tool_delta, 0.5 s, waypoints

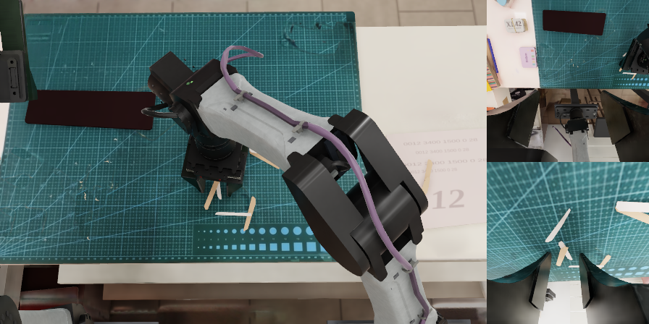R -52 834 253, 1 100 -2, 99 -2 -17, 39. L -287 544 277, 1 89 45, 100 -2 2, 87. Camera 850, -1 94 33, 100 1 0

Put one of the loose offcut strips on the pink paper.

R499500505500500500479 L500500500
